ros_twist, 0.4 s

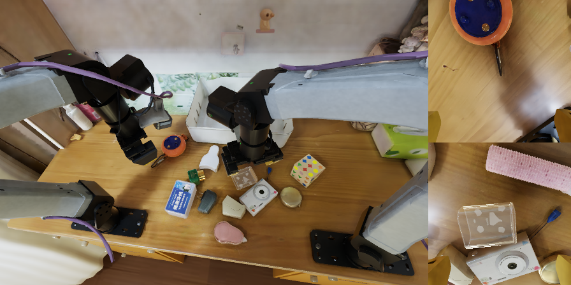R 160 -58 81, 3 -1 -100, 39 -92 3, 81. L 173 230 127, 12 1 -99, -76 -64 -9, 87. Camera -103 -35 543, 57 14 -81, 13 -99 -8

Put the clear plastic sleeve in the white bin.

right_twist: {linear: {x: 0.001, y: 0.012, z: -0.009}, angular: {x: -0.01, y: 0.03, z: 0.02}}
right_gripper: {position: 0.080}
left_twist: {linear: {x: -0.013, y: -0.007, z: -0.023}, angular: {x: 0.01, y: 0.11, z: -0.10}}
left_gripper: {position: 0.086}
